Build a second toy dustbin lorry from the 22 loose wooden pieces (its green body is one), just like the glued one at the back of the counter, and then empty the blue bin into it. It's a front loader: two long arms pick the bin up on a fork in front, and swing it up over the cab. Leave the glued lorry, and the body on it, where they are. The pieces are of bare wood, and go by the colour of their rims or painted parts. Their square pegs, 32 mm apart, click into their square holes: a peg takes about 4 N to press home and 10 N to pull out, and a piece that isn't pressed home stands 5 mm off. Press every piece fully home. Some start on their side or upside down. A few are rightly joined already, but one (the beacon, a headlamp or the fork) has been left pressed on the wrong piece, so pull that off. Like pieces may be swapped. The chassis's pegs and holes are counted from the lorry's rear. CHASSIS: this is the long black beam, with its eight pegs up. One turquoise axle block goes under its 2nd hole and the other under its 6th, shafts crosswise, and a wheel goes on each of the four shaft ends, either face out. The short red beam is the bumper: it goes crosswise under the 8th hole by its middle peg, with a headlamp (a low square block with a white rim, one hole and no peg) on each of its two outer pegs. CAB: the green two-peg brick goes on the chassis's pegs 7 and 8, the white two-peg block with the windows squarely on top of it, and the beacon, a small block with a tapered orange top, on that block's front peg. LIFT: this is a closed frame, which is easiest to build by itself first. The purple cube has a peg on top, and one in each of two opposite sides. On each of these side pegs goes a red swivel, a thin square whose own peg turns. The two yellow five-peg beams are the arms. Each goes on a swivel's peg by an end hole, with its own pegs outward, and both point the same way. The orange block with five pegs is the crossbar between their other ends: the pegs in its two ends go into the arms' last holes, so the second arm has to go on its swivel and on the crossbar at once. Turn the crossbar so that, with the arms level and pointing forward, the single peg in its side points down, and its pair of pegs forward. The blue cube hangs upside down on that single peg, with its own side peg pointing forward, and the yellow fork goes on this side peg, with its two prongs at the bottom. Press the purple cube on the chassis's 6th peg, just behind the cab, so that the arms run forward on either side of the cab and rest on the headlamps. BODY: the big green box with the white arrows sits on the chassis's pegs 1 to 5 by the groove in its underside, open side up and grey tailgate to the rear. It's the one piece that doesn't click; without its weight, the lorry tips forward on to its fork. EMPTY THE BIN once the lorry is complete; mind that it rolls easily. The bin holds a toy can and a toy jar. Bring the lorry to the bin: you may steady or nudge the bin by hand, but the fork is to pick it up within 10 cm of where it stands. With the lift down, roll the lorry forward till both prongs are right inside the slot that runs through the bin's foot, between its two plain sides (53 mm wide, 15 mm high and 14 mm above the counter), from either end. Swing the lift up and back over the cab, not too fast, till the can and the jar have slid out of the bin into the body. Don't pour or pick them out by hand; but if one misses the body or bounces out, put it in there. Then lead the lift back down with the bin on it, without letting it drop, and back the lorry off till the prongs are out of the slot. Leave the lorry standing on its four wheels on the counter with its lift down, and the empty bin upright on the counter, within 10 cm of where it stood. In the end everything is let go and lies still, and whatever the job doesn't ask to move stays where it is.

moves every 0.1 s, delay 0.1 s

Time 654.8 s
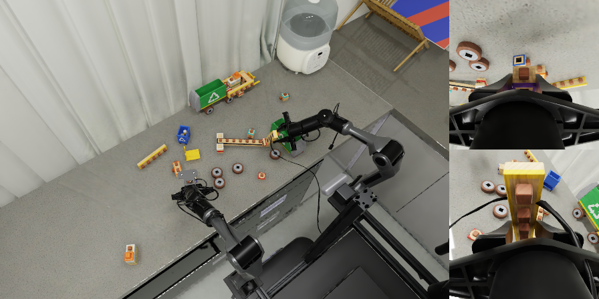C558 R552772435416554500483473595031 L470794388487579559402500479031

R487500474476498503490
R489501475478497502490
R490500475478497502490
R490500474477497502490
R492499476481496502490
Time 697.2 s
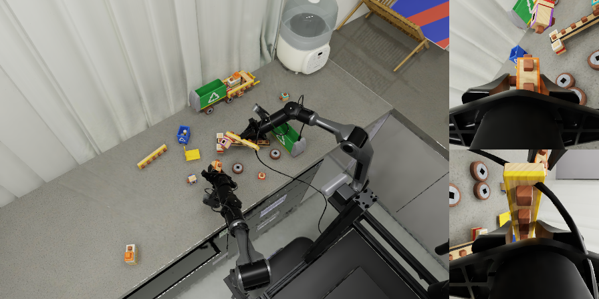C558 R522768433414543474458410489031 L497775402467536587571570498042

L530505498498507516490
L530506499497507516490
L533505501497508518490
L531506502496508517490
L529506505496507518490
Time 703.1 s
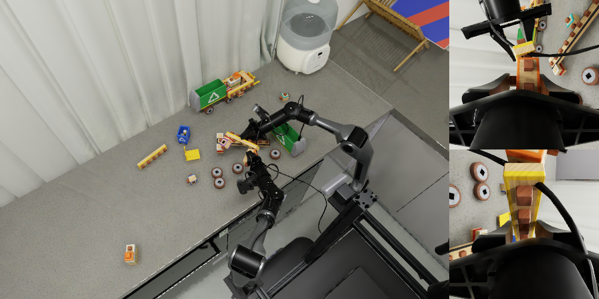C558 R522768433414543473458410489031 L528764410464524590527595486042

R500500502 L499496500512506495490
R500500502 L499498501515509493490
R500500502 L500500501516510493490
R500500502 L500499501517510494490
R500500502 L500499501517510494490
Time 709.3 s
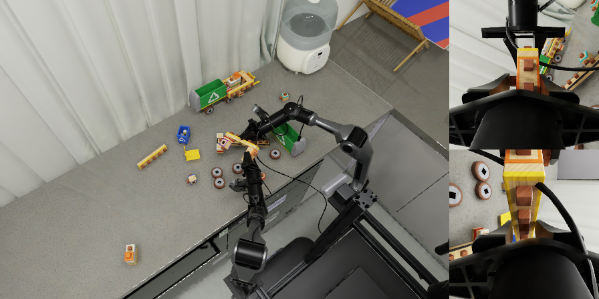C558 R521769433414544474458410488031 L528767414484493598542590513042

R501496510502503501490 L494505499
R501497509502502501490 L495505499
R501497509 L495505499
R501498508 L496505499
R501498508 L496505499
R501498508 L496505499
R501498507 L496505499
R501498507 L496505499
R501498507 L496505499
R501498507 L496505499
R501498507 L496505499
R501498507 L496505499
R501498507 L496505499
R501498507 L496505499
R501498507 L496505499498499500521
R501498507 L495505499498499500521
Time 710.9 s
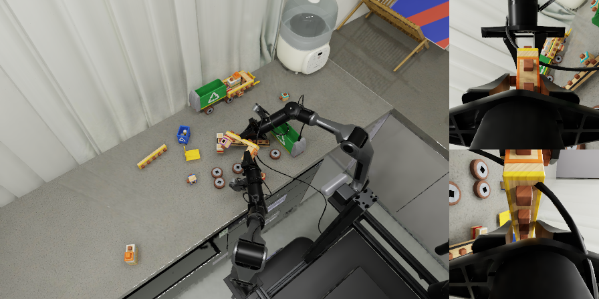C558 R522768434414544475458410488031 L528767414484494598542590513045

R501498506 L496505498498499500518
R497505487500495499490 L504496500
R495509476499492497490 L507490501504502500500
R496509477499492497490 L507490501504502500500
R498509485499494498490 L505491501504501500500
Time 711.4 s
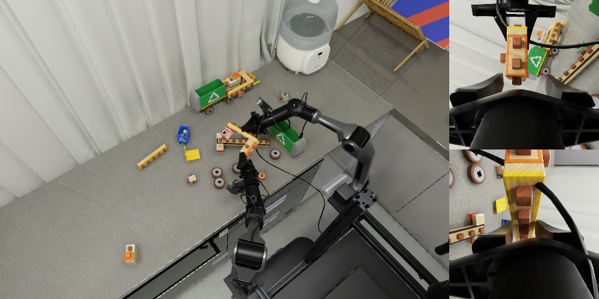C558 R522765437412542479460409488031 L525771413481498598542590510062

R499508493500497498490 L504492501503501500500
R500507500 L502493501
R500506501 L501495501
R500505501 L501497500
R500504501
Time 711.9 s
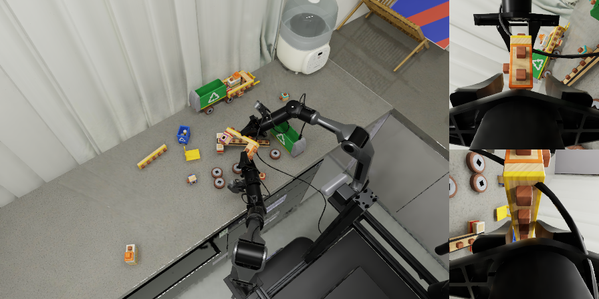C558 R522766436412543478459410487031 L526769414482496598542590511062

R500502500
hold
hold
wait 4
R506496507500502501490 L501501489
R512491514501504502490 L503503478
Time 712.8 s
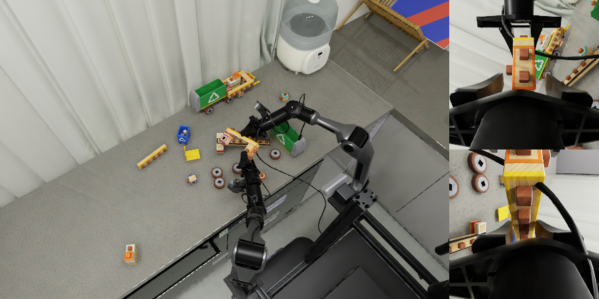C558 R522768437413544478458410488031 L527768412482495598542590512062

R521486523502507502490 L503507468498500501500
R528479529503509504490 L502511465496500503500
R522481522503507504490 L500511475496500503500
R524484522503507503490 L494514486494499507500
R527485523502508503490 L489517494492500510500
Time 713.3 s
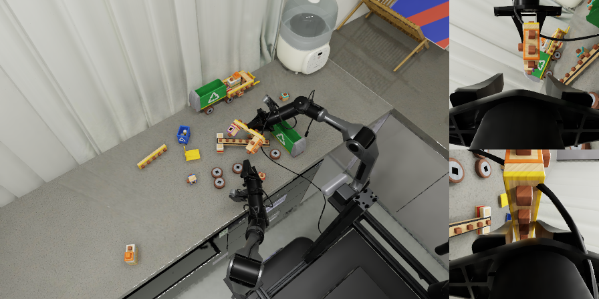C558 R530764445410543487458410490031 L528766402483493598540591513062

R532484528502509503490 L486521496489500513500
R524486521502507503490 L490521497490501511500
R524488520502507502490 L489522500489500512500
R528490520502508502490 L485523502488499512500
R533489525502509502490 L481524503487498514500
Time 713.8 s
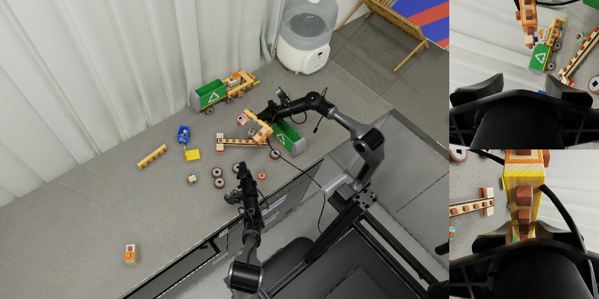C558 R541760455409541499459409494031 L522769401482499598527596506062

R526491520502507502490 L486521503489499510500
R526492520502507502490 L484519504489499510500
R529493521501508502490 L482518506489499511500
R534493525501510502490 L478519507487498512500
R526493519501508501490 L483518506489499509500
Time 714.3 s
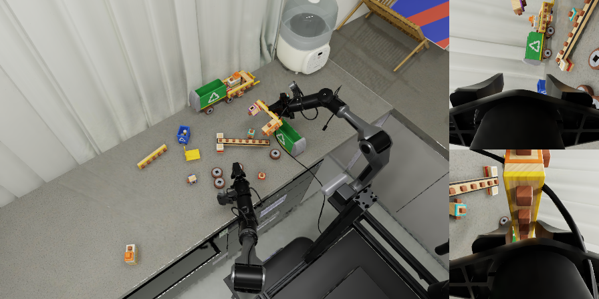C558 R554758465409540512459409497031 L514773402479507597513599496062

R526495518501508501490 L483520507488499509500
R529496520501508501490 L480522508487498510500
R535497525501510501490 L475523509486498511500
R527497519501508501490 L481521506488498508500
R527498518501508501490 L481521506488499508500
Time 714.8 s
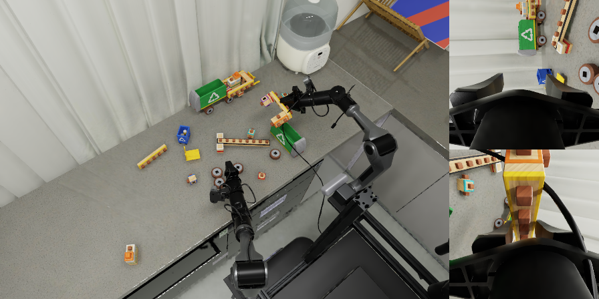C558 R566756473411540524459409501031 L506777404475515596500599485062

R530499520500508501490 L478521507487499508500
R535499524500510501490 L474522509486498509500
R527499518500508501490 L480520507488498507500
R527500517500508501490 L480520506488499507500
R531501519500508501490 L476520507487499507500
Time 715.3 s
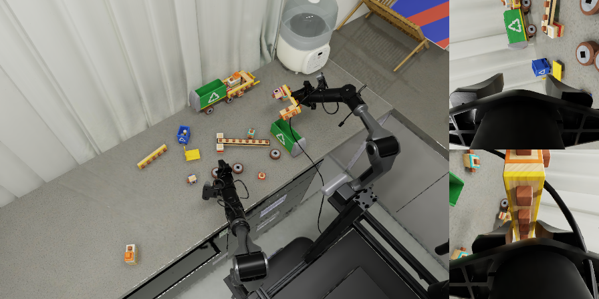C558 R578756481415539535460409505031 L498780407472523593489596473062

R536502523500510501490 L472521508485499508500
R527502517500507501490 L479519505488499506500
R528505515499507501490 L479519505488500506500
R531508515498508501490 L476519506487500507500
R537510517498509501490 L472520507485500508500
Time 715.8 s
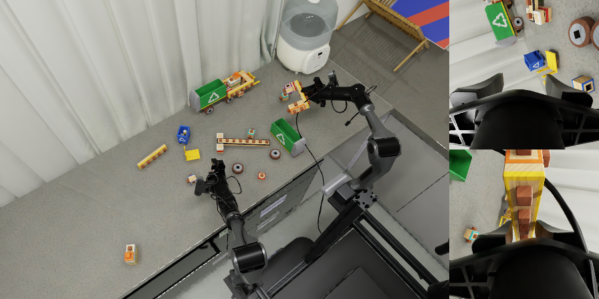C558 R591758488420540545460409511031 L489785410469532589479589460062

R528507513498507501490 L479517504488499506500
R514516498496502501490 L477519504487500506500
R503527485492499502490 L472520506485500508500
R499529482492497502490 L472519506486500506500
R499517489494498502490 L470519506485501508500
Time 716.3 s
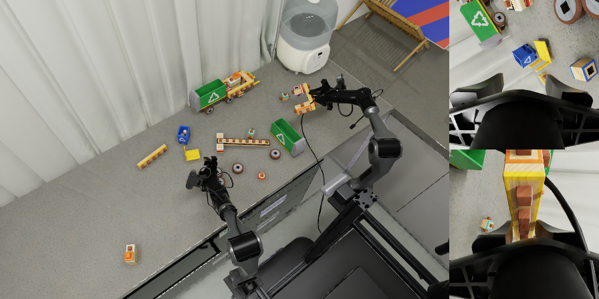C558 R598766487423543547461410519031 L478789414466542584468579447062

R500506496498498501490 L469519506484501509500
L467519506483502509500
L468518505483502509500
L466519506482503510500
L463519507481503511500
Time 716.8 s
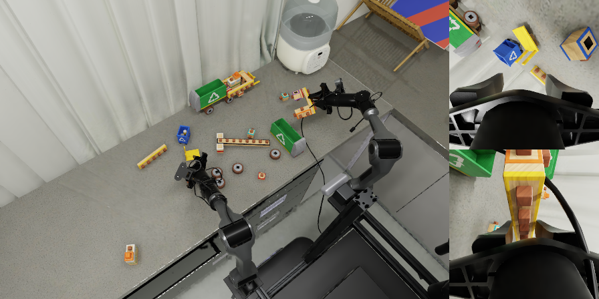C558 R598767486423544547461410520031 L466795419463553576455561435062

L461519507480504512500
L461518506480504513500
L464516504480504513500
L469512502482503511500
L476508498485502508500
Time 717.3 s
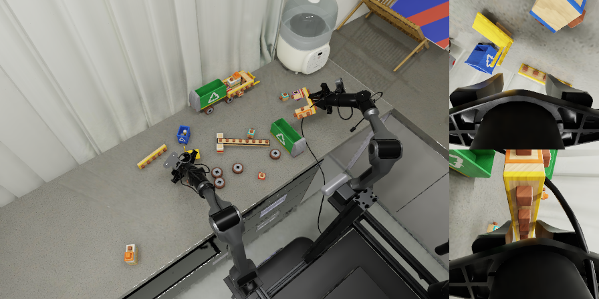C558 R598767486422543546461410519031 L450804425457563565439532428062

L480505496487502507500
L483502495488501507500
L485501495489501506500
L487500494490500505500
L490498493492500503500
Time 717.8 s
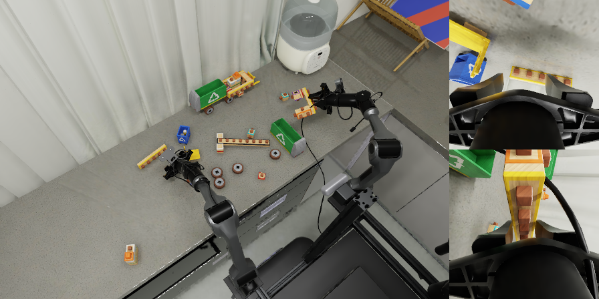C558 R598767486422543546461410520031 L444807427455567559433518428062

L491497492491500504500
L491496491490500505500
L490496491488501506500
L492496491489501506500
L496495491492500504500
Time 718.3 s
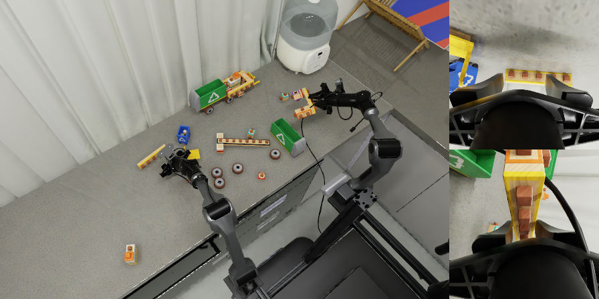C558 R598767486422543546461410520031 L440808428452569554429504430062

L499493491495498501500
L500492490497497500500
L500491490497497500500
L500492489498497499500
L500492489498497499500
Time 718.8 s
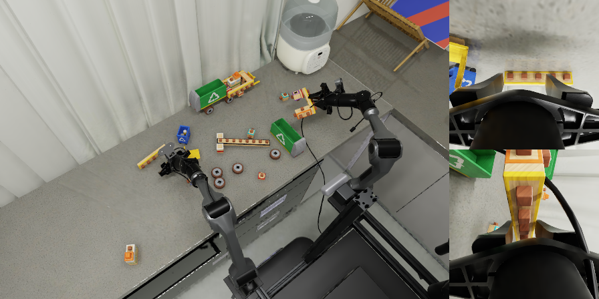C558 R598767486422543546461410520031 L440809428451570552428501431062

L500491491
L500493494
L500496496
L500500498
hold
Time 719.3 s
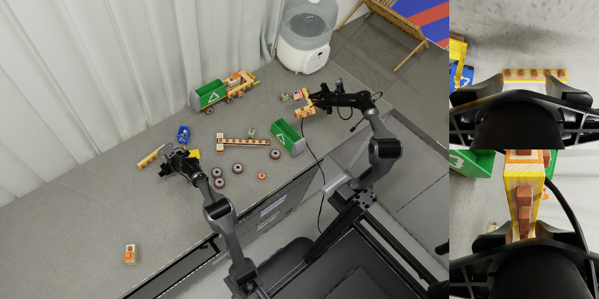C558 R598767486422543546461410520031 L440806426450571550429500429062

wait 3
L486501502
L471500505
L475500505
L469500504
L466500506
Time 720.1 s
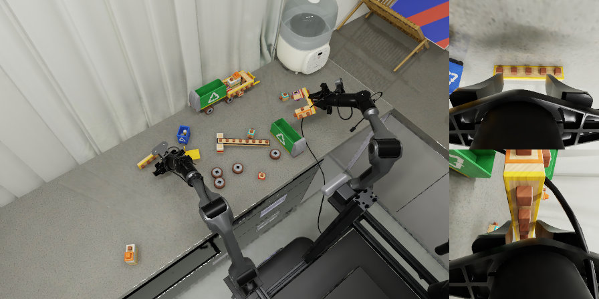C558 R598767486422543546461410520031 L431807426450571549430501428062

L475498508
L479505508
L483510509500501502500
L486510509
L489510508
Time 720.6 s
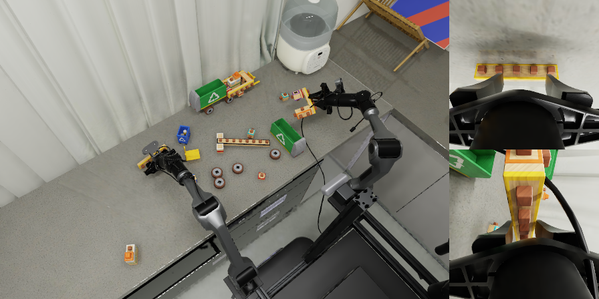C558 R598767486422543546461410520031 L423811429451572549430500429062

L491506508
L493503508
L494501507503501502500
L495498506503501502500
L495497507503501502500
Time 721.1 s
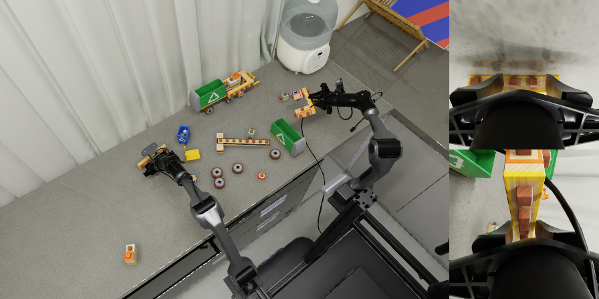C558 R598767486422543546461410520031 L421816430451573547430499429062

L495497508503501502500
L494497509503501502500
L495496508503501502500
L496495506503501502500
L497495504503501502500
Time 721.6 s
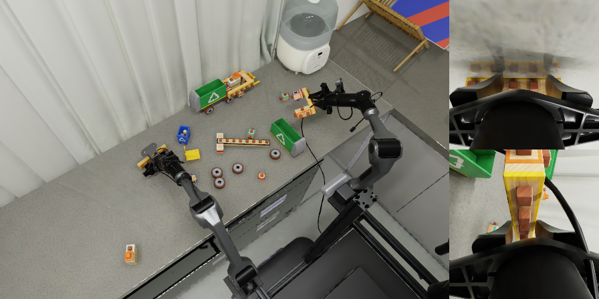C558 R598767486422543546461410520031 L420818431451573548430500429062

L497495504502501502500
L498495504502501502500
L498495504502501502500
L498495504
L498495503
L498495503
L499496502
L499496501
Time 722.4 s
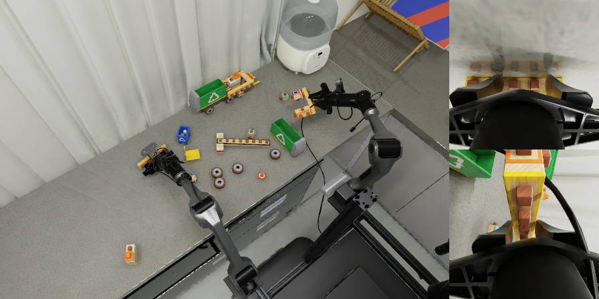C558 R598767486422543546461410520031 L419818432450571549429500429062

L499497501
L499497500
L499497500
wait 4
L500499500501500500460
L500499500500500500460
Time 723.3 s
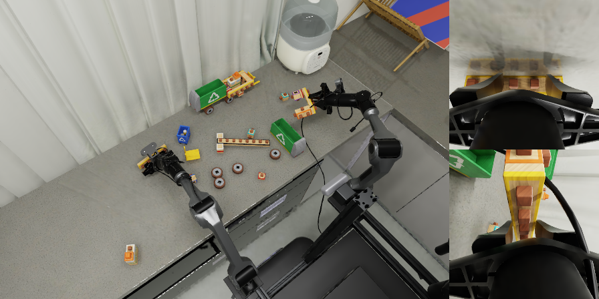C558 R598767486422543546461410520031 L419817432450571550429500429047

L500499500500500500460
L501500500500500499460
L501500500500500499460
L501500500500500499460
hold
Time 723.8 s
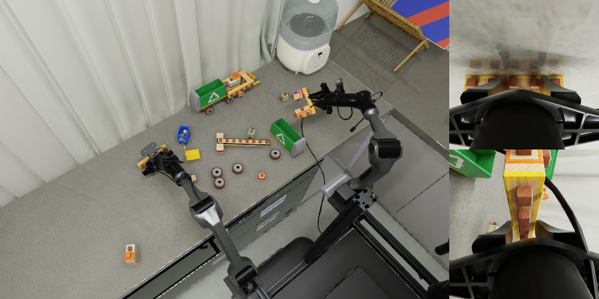C558 R598767486422543546461410520031 L419817432450571550429500430044

hold
hold
hold
hold
L500487499
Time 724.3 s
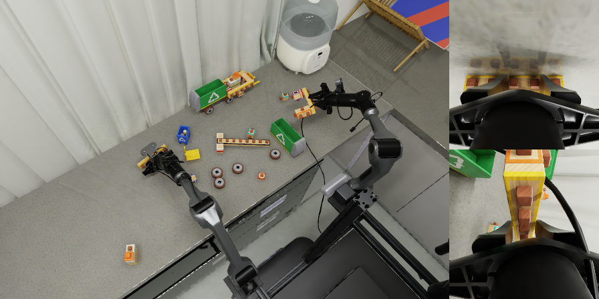C558 R598767486422543546461410520031 L419817432451571550429500429044

L500474499
L503463497506496496490
L506456494512493492490
L512460491515490488490
L515467488515489484490
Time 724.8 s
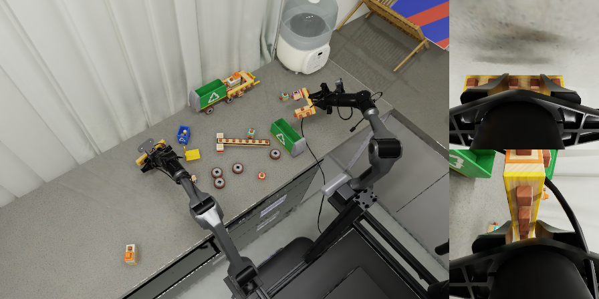C558 R598767486422543546461410520031 L421801431452569554435514425044

L520479486513489481490
L522486485512489480490
L524492484511489479490
L525494484510489478490
L525497483509489478490
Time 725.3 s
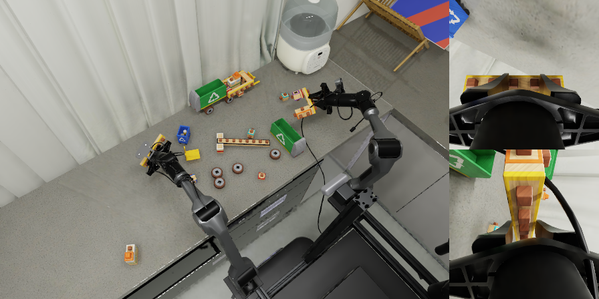C558 R598767486422543546461410520031 L429793425460570559453539421044

L526500483509489478490
L526503483508489477490
L527506483508489476490
L528508483507489476490
L528510483506489476490
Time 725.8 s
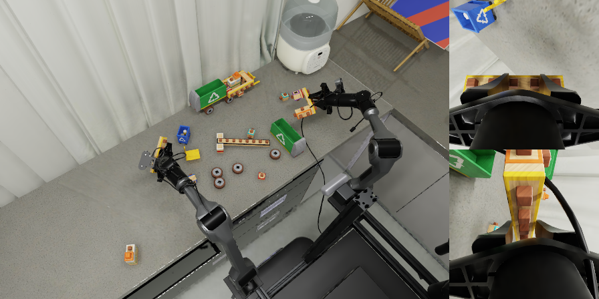C558 R598767486422543546461410520031 L438788417469572562478558422044

L528512484506488475490
L529514484505488474490
L529516484505488474490
L530518484504488474490
L530519485504488473490
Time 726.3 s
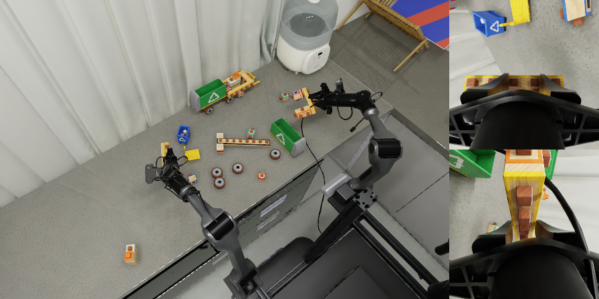C558 R598767486422543546461410520031 L449787409479573565512568427044

L530520485503488472490
L530522485503488472490
L530523485502488472490
L530524486502488471490
L531525486502488471490
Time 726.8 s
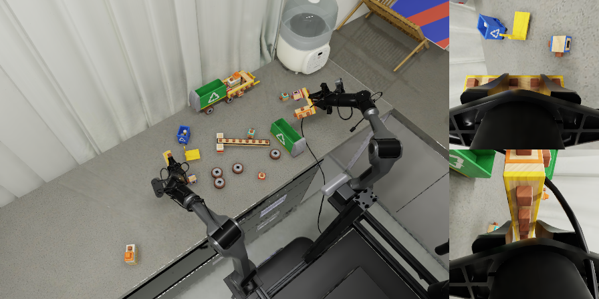C558 R598767486422543546461410520031 L457788403487573567539566436044

L531526487501488470490
L531527487501489469490
L531528488500488469490
L532529488500488468490
L532529489500488468490
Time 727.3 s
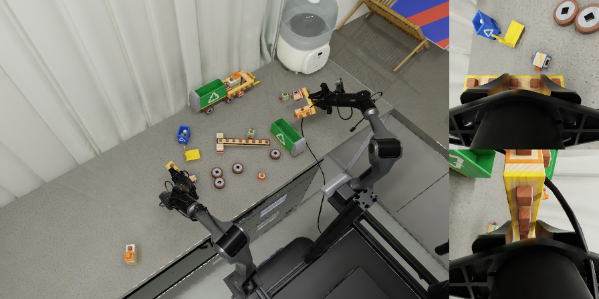C558 R598767486422543546461410520031 L465792396494573568566554448044

L531530489500489468490
L530531491499489467490
L530531492499489466490
L526525496499492473490
L525525496498493474490
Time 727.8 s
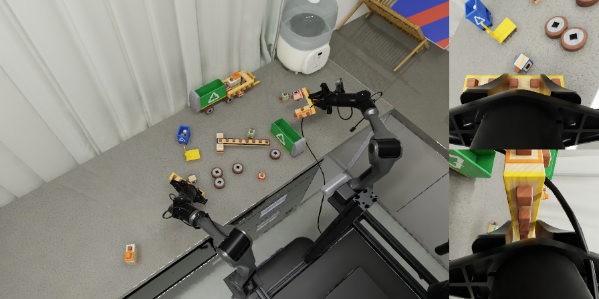C558 R598767486422543546461410520031 L471797392501572570586535463044

L525525497498494474490
L524526497498494473490
L523526498498495474490
L523526500498496475490
L523527500498496475490
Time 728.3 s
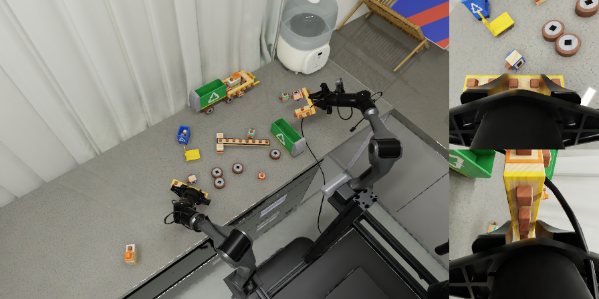C558 R598767486422543546461410520031 L472800390503571570593524472044

L523527500498497475490
L522527500498497475490
L522524501498498477490
L523521502499500479490
L523519502499501481490
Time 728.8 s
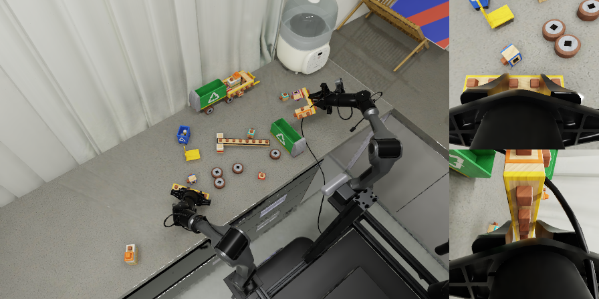C558 R598767486422543546461410520031 L473803389505571570596515477044

L523517502499501482490
L522517501499502483490
L522517501499502483490
L520513501499502486490
L515507501500502490490
